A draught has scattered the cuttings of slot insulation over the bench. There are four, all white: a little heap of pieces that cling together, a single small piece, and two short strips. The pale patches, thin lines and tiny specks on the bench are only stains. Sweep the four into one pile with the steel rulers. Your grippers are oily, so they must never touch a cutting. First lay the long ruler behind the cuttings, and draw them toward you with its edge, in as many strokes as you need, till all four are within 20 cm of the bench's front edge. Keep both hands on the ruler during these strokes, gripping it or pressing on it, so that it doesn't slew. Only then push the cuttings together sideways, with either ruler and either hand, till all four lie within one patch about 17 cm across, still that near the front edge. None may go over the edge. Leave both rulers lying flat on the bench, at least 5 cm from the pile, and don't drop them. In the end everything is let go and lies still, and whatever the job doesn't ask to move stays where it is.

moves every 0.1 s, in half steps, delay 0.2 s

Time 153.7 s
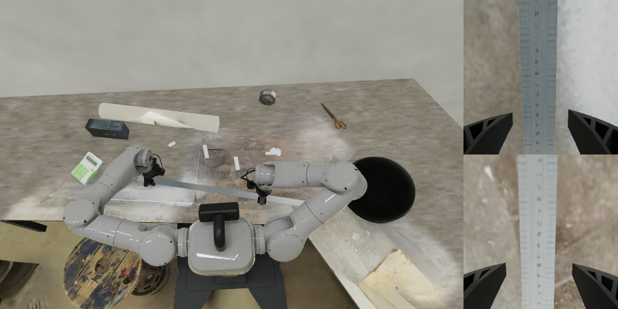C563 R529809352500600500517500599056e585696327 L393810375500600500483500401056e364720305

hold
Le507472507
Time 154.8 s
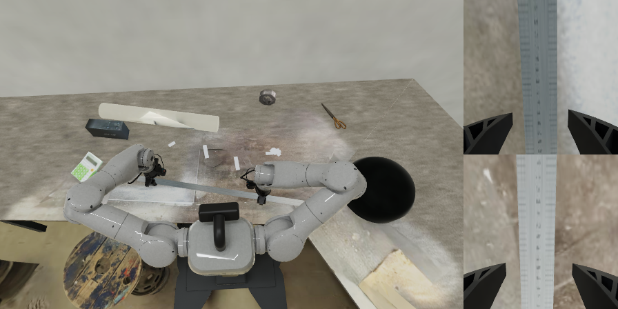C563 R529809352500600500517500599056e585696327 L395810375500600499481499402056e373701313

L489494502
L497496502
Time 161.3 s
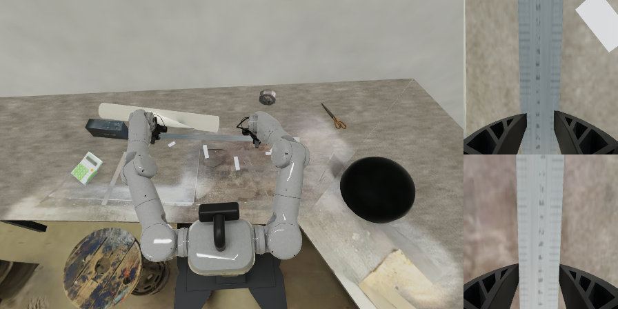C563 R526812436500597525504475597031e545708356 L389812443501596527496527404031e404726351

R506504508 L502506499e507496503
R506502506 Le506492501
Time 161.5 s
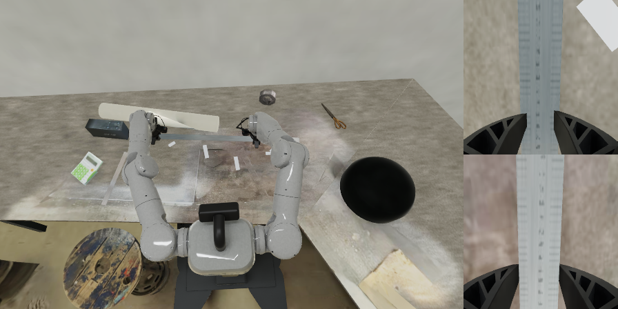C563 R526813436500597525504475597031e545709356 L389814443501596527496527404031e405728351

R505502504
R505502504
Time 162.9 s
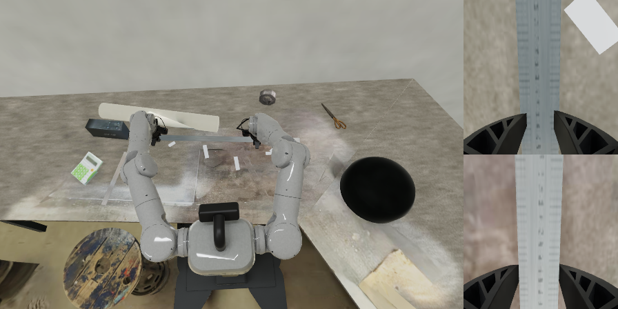C563 R526814435501597525504475597031e546707356 L390814440501597524496524403031e404724351

R498502465491500501490 L496502469493500500490
R498502465491500501490 L496502469493500500490
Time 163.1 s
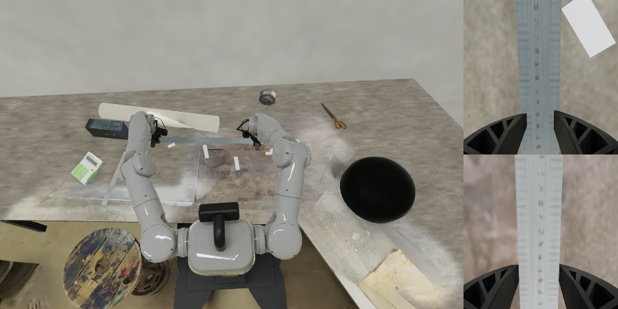C563 R526814431501597522504478597031e547706355 L390814437501598521496521402031e403721350

R498502465491500501490 L496502469494498499490
R498502465490500499490 L496502469494498499490
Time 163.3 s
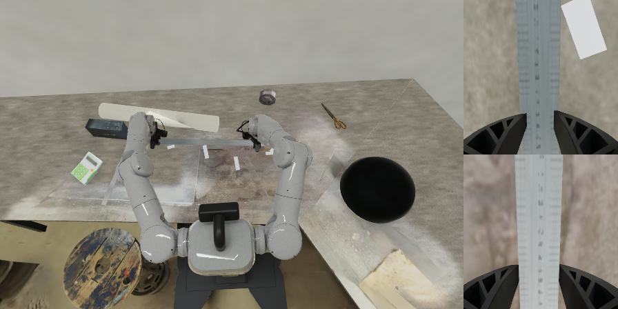C563 R526814429500598521504479598031e547705355 L389814434501598519496519402031e402720349

R499502462490500499490 L498502468494498499490e497474492
R499502462493500500490 L498502468493498500490e500472493
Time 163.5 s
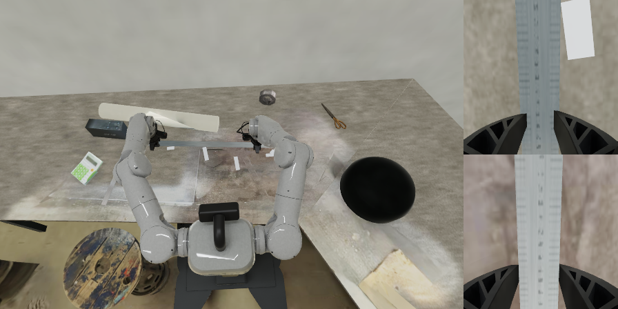C563 R526814426500598518504482598031e548704354 L389814431501599517496517402031e401717348

R499502460491500501490 L497500466494500502490
R499502462493500500490 L497500463494500502490
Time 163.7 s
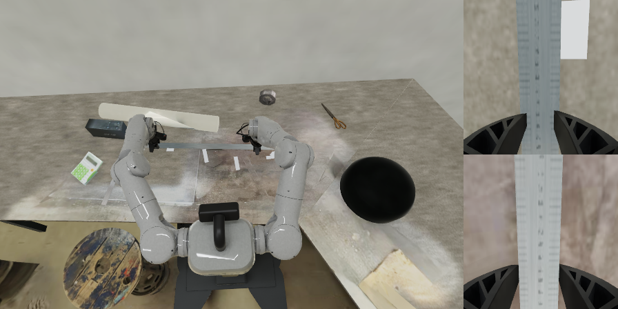C563 R526814422501599515504485599031e548703354 L389814427501599514496514401031e400714347

R499500460493500500490 L496500462494498499490
R498500458491500501490 L497500463494498499490
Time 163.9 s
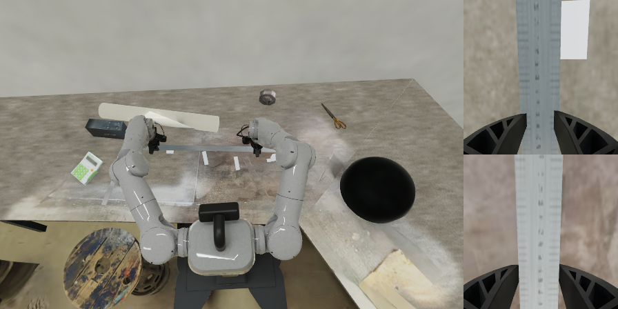C563 R526814418501599513504487599031e549701353 L389814423500599512496512401031e400712346

R498502458491500501490 L496500462494498499490
R499500455493500500490 L497500459496500501490
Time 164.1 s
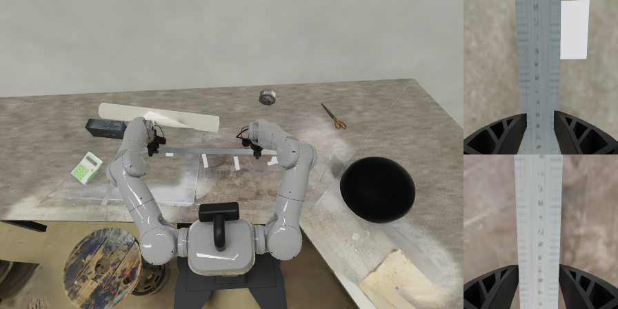C563 R526814415501599510504490599031e550700352 L389815419500600509496509401031e398709345

R498500451493500500490e501478487 L497500456496500501490
R498500451494500502490e501478487 L496500455494498499490
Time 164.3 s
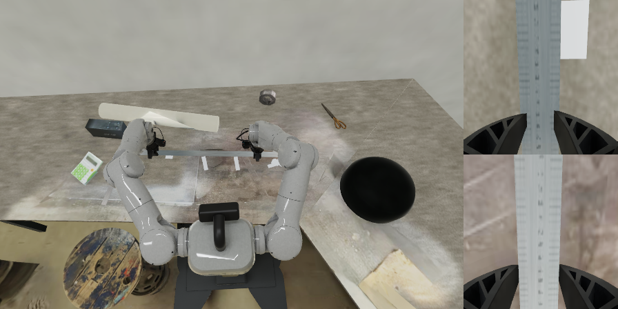C563 R526814410501600508504492600031e550699351 L389815415500600507496507400031e397707343

R499500452494498502490 L496500455
R498500451494498502490 L496500455496498501490
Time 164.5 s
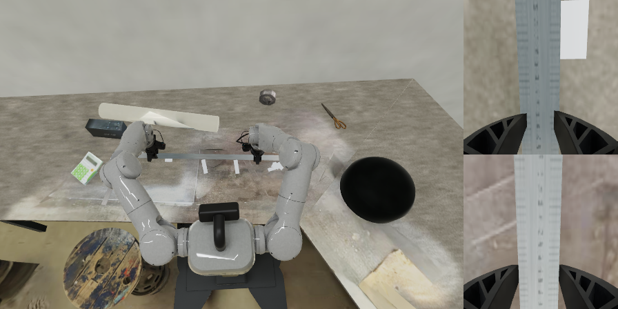C563 R526814405500600506504494600031e551697350 L389815410500600505496505400031e396704341

R497500449 L497500452
R497500449496500501490 L497500452497498499490
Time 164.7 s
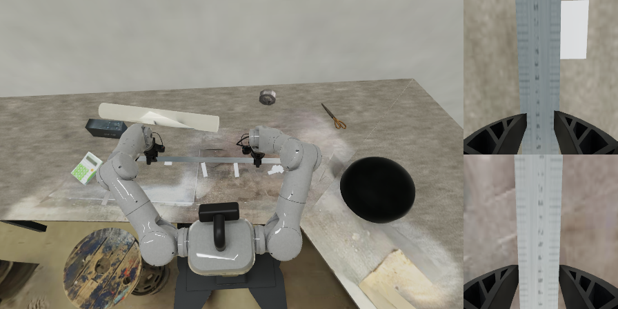C563 R526815401500600504503496600031e552695349 L388815405500600503496503400031e394702339

R497500449 L496500450
R499500448496500501490 L497500449497498499490
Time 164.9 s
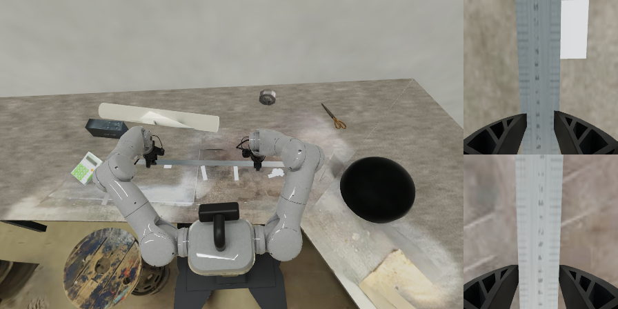C563 R525815397500600503503497600031e553693348 L388815402499600503496503400031e393700337

R499500445 L498500446
R499500445 L497500449
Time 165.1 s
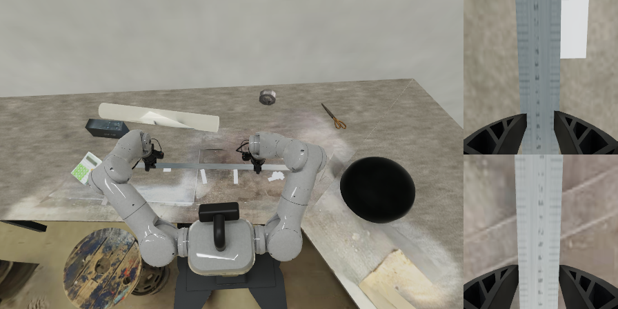C563 R525814391500600502503498600031e554692346 L388815395500600501497501400031e391697334

R498500443 L496500447
R498500443497500499490 L497500445
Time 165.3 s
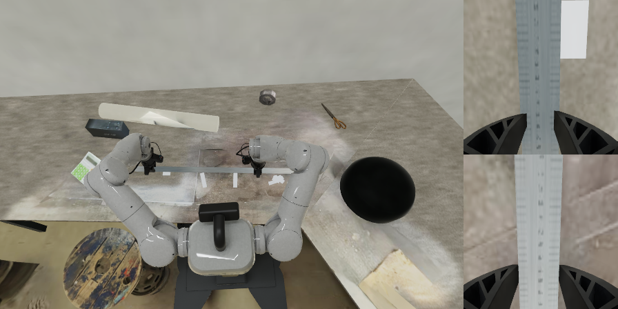C563 R525814386500600502503498600031e556690344 L388815390499600501496501400031e389695331

R497500442 L497500445
R499500441 L498500446
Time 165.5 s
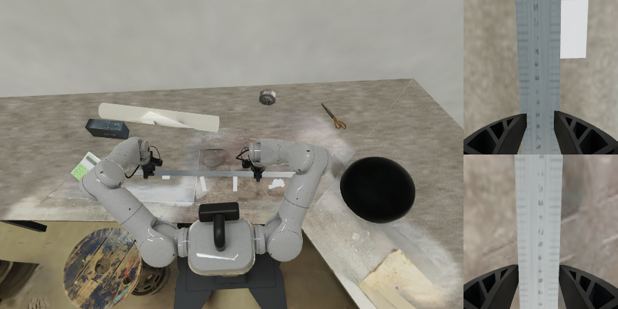C563 R525814382500600502503498600031e557689343 L388815386499600501496501400031e388693328

R499500441 L498500443
R499500441 L498500443499498498490
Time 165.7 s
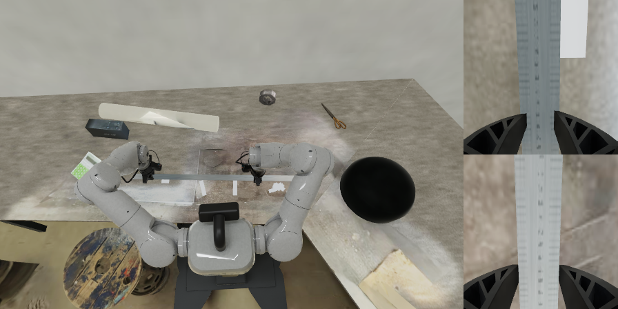C563 R525814375500600501503499600031e559687341 L387815379499600501496501400031e386691323

R499500448 L498500453
R500500457e501488490 L499500462
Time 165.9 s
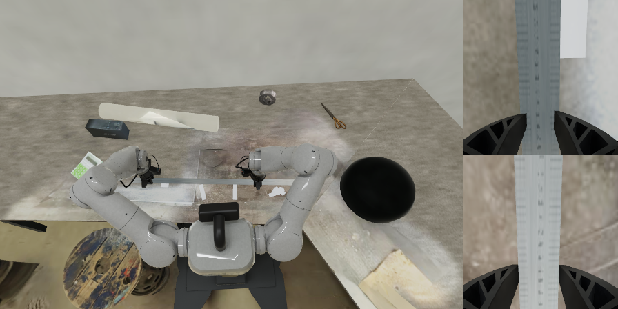C563 R524814371500600501503499600031e560687340 L387815374500600501497500400031e385690321

R499500469e497490492 L499500474
R500500478 L499500484
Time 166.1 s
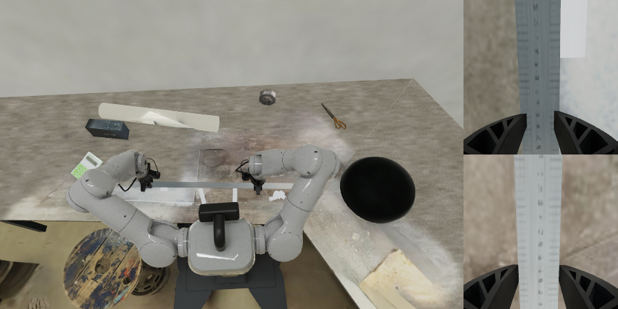C563 R524815365500600501503499600031e561685338 L387815369500600500497500400031e384688317

R501500490 L500500493
R501500494
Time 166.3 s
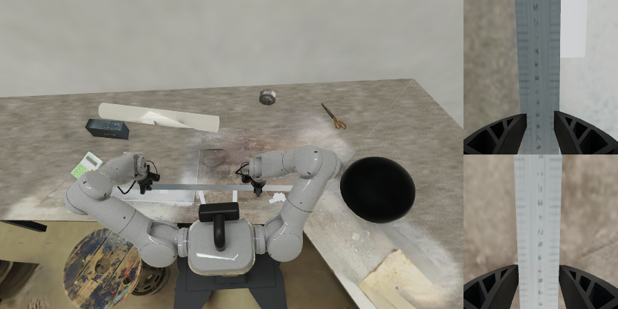C563 R524815364500600501503499600031e560685338 L387815367500600500497500400031e383688316

hold
L501500504
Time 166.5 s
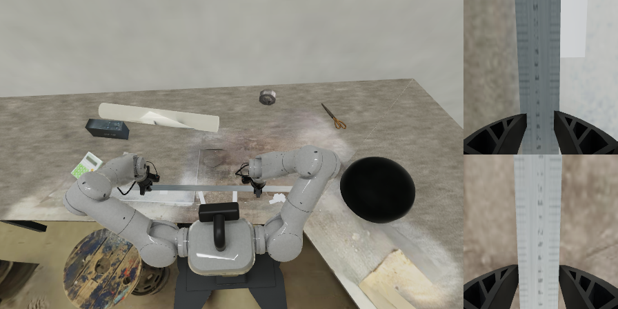C563 R524815363500600501503499600031e560685338 L387815366500600500497500400031e383687316

L501500504
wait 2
R500496507 L501496512
R501492516 L500492522
R500486543 L501486548
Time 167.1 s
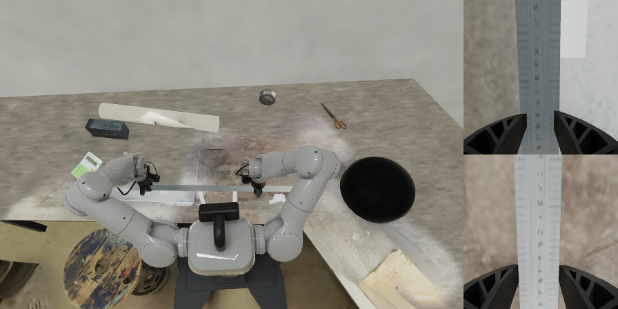C563 R524814363500600500503500600031e560685338 L387815366500600500497500400031e383688316

R502482564 L501482567
R502488590 L502488590
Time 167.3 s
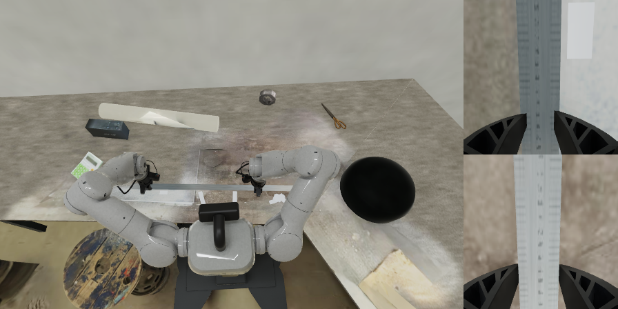C563 R525813366500600500503500600031e560685338 L387813370501600499497499400031e384688318

R503496606 L503496606
R505500612 L503502613
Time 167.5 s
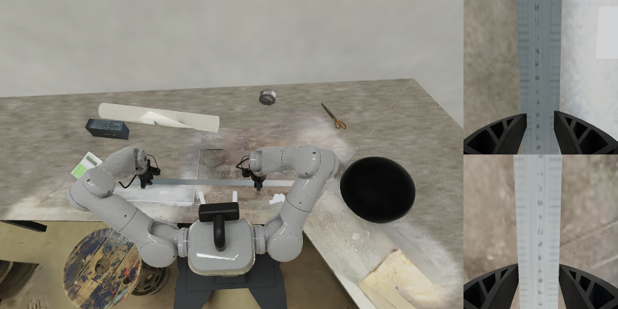C563 R525812375500600500503500600031e558686340 L388812378501600500498500400031e386690323

R505500612 L505506612
R504500610 L504506610
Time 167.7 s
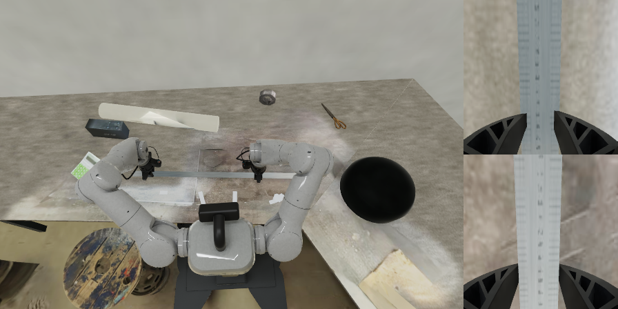C563 R525812386499600500503500600031e555688343 L388811390501600500497500400031e389694329

R505500609 L503506609
R505506595 L502512593
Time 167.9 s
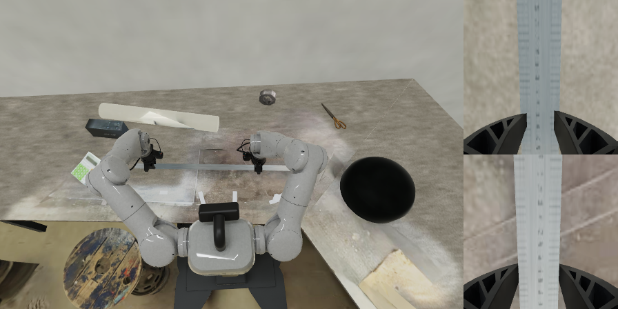C563 R526812397499600500503500600031e552692347 L389811401501600500497500400031e393699337

R504510582 L502518578
R501512552 L499520549
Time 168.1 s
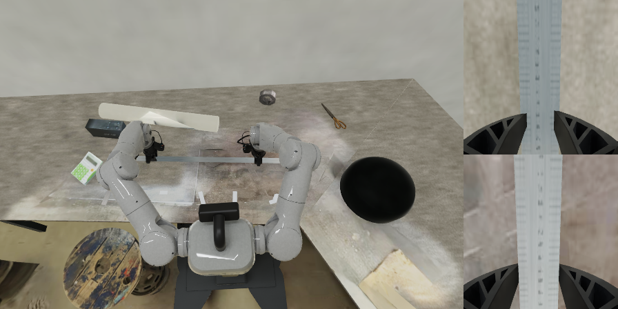C563 R526812407499600500503500600031e549697351 L389812411501600500497500400031e397706343

R501512531 L499520527
R499508513500498500520 L497512509499500503519
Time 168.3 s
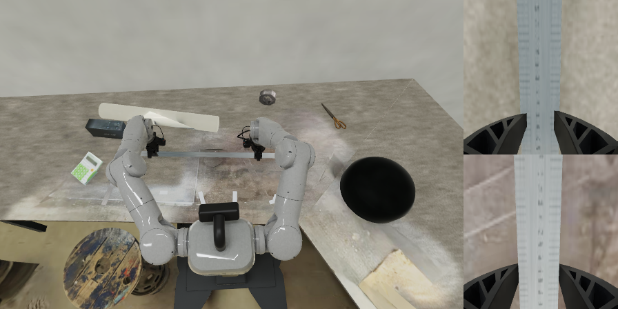C563 R527814413500600500503500600031e547701353 L390813417501600500497500400031e400711346

R500502507500498500520 L498504504499500503519
R501500502500498500517 L498502501500500500517
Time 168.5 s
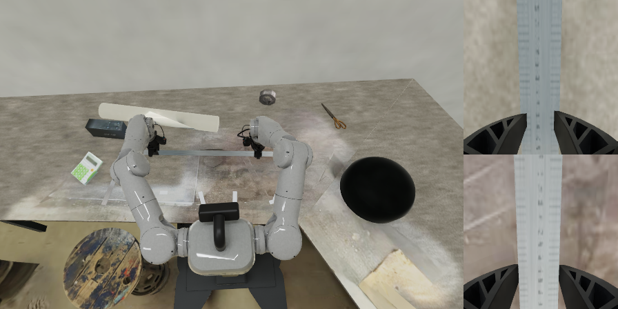C563 R527814414500600500503500600032e546702354 L390815418501600500497500400032e401713347

R497500499
hold
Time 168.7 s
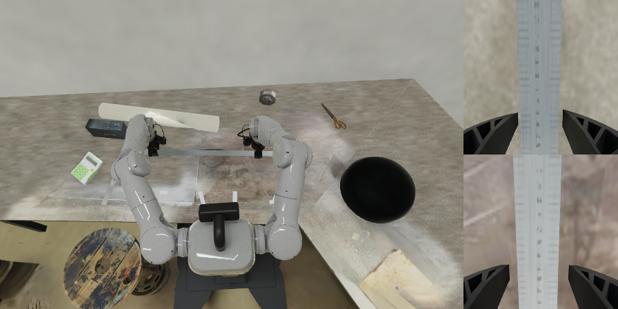C563 R527815414500600500503500600049e546703354 L389815418500600500497500400049e401714348

hold
hold
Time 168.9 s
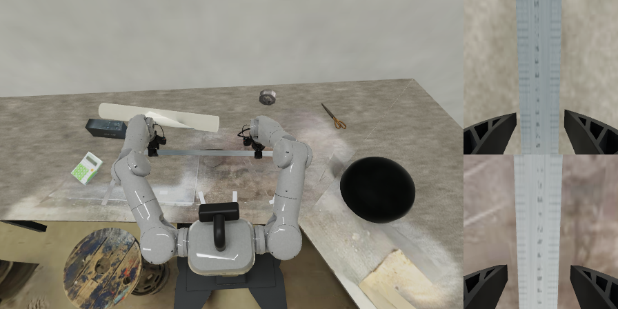C563 R527815414500600500502500600050e546703354 L389815418500600500497500400050e401714348

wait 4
R500492500 L500488500
R501484502 L499474498
R507462503 L480458492500520500500
R511446502 L459452482501540502500
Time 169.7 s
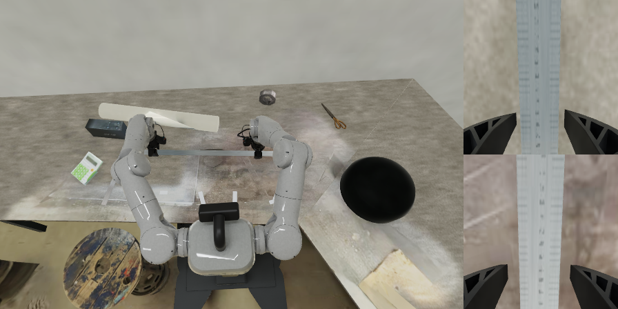C563 R527814414500600500502500600050e546702353 L389813418500600500497500400050e401713347

R539438501 L435466474501554502500
R563436497 L427480469501564502500
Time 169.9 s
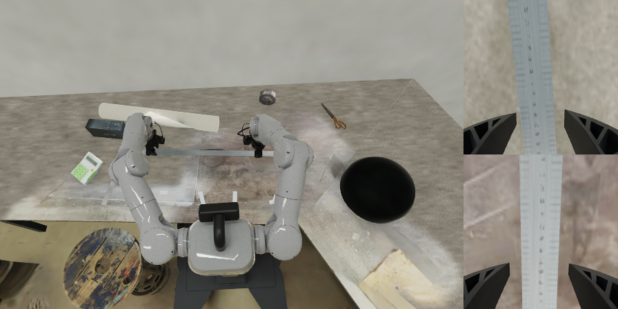C563 R527808414499600500502500600050e547699352 L386809416500600500482500402050e399710345

R590448498 L420492462501566502500
R603462496 L421496461500568500500
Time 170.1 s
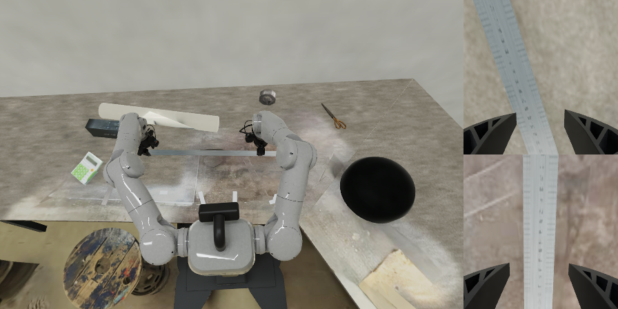C563 R533802414499600500501500600050e550695349 L379807413500600500458500409050e396708343

R613472492 L420498462500568500500
R611472493 L420498462501566502500
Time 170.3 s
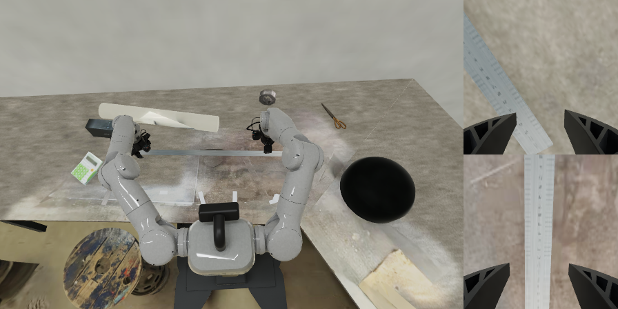C563 R540799414499600501501499600050e554693347 L373806410500600500440501420050e393707341

R610470496 L422496463506566506495
R568480501 L458498477499542498495e582480551
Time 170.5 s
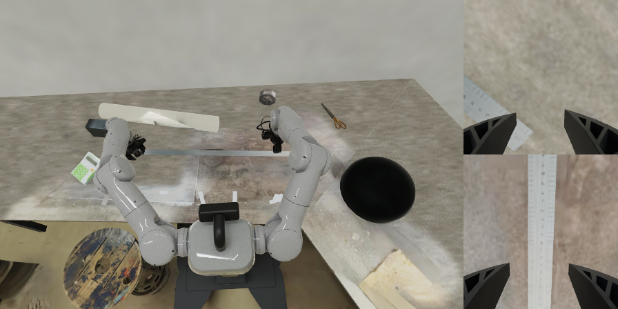C563 R551796413499600500501500600050e559692345 L365806406499600500422500438050e390707338

R569482500 L442496464492554498500e563498547
R584478497 L415488456492576506500e528512527
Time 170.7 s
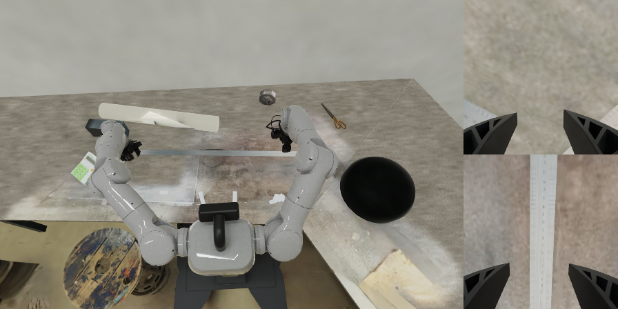C563 R562793412500600501502499600050e563692342 L360808404502600504412503452046e390707338

R604472498 L401486446492592503500e496522505
R583476498 L406498435489594502500
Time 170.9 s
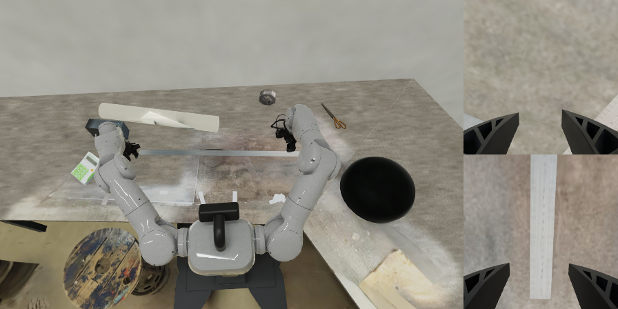C563 R570791412499600500501500600050e566692341 L355807404500600505406501466045e392707340

R568482498 L412508426486590500500e475538495
R545488499e506502498 L438520436487560499500
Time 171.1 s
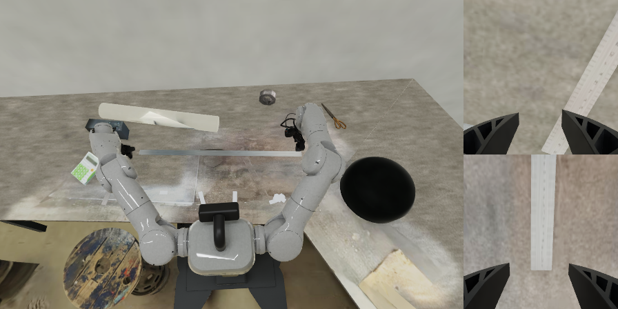C563 R577790412499600500501500600050e568693340 L350807403499600506401500484045e392708340

R531492499e500500500 L463528462492520503500
R516494499 L492516491498506501500
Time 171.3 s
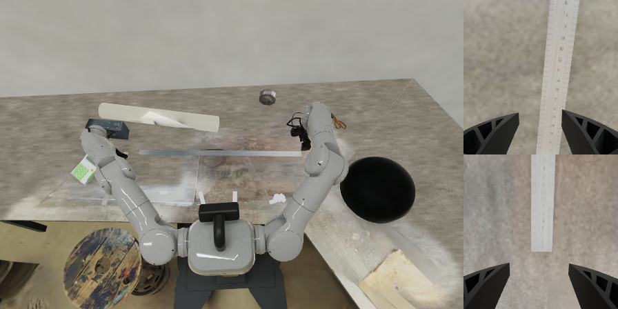C563 R584788411499600501502499600050e570693339 L340808395500600501402500517045e390712340

R506496498 L496506498
hold
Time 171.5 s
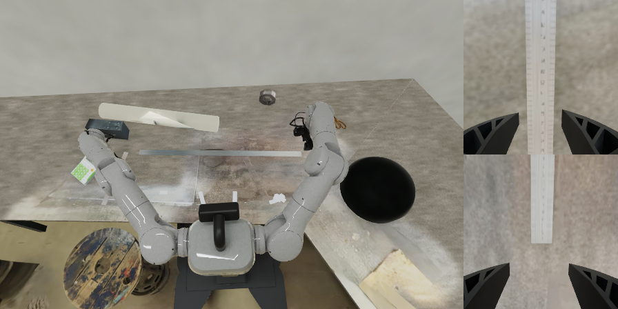C563 R585787411500600500502500600050e570693339 L339810394500600500402500520045e389714340

hold
hold
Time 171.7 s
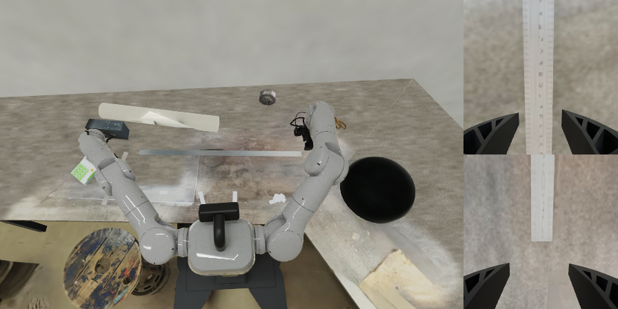C563 R585787411500600501502499600050e570693339 L339810394500600500402500520045e389714340

hold
L502510499
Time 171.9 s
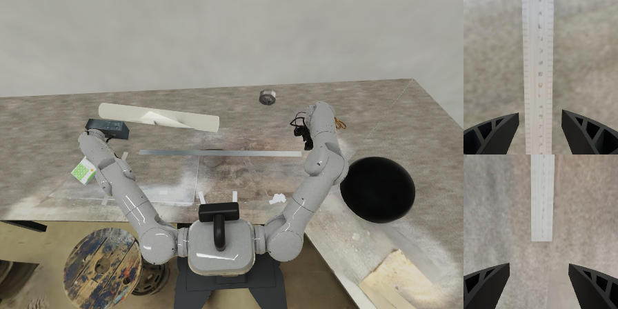C563 R585787411500600501502499600050e570693339 L339810394500600500402500520045e389715340

L503520498
L503524498
L501520497
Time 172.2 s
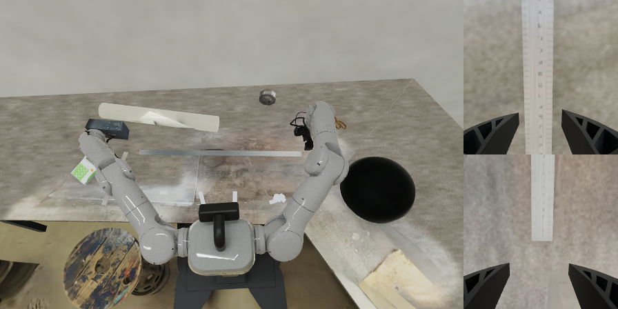C563 R585787411500600500502500600050e570693339 L339812394500600500402500520045e389715340

L499512498
L500508500
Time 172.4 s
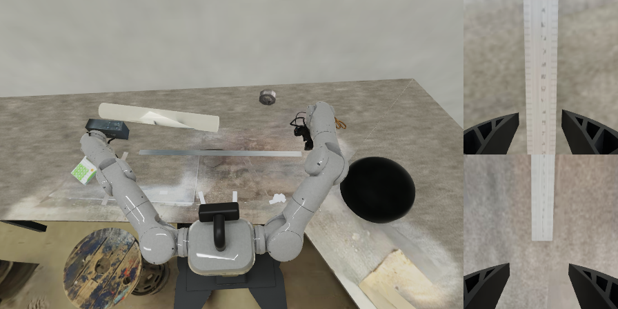C563 R585787411500600500502500600050e570693339 L340814394500600500402500520045e389716340

L500506500
L500506500
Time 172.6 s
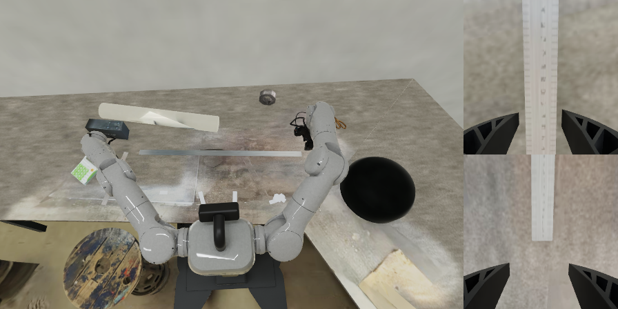C563 R585787411500600500502500600050e570693339 L340815394500600500402500520045e389717340

L500504500
hold
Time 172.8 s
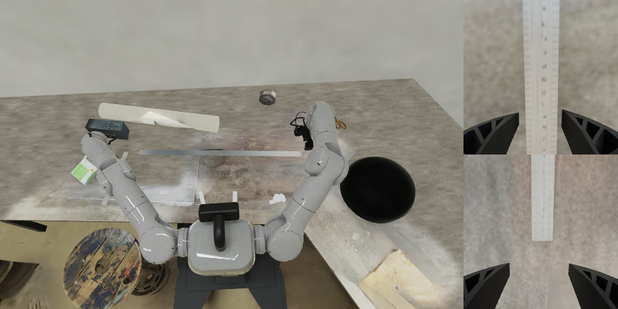C563 R585787411500600500502500600050e570693339 L340815394500600500402500520045e389717340

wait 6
L499500498
L499498498
L499498498500500500460
L499500498500500500460
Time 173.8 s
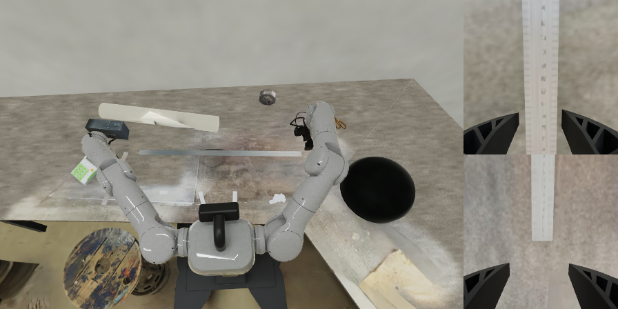C563 R585787411500600500502500600050e570693339 L340815394500600500402500520045e389717340

L499500498500500500469
L499500498500500500476
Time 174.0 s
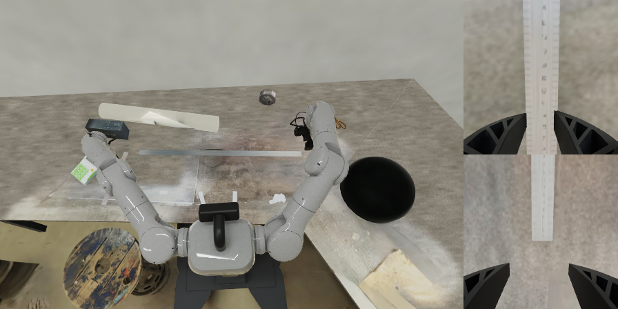C563 R585787411500600500502500600050e570693339 L340815394500600500402500520025e389717340

L499500498500500500476
L497500499500500500476
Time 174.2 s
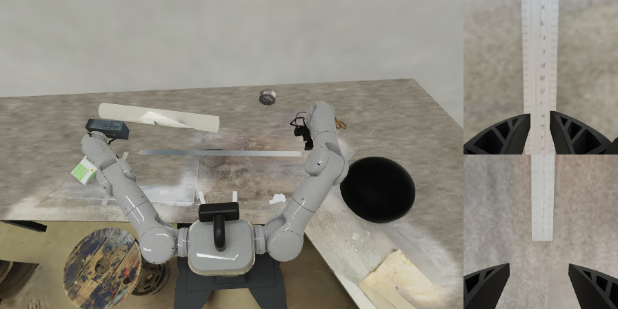C563 R585787411500600500502500600050e570693339 L340815394500600500402500520025e389717340

hold
hold
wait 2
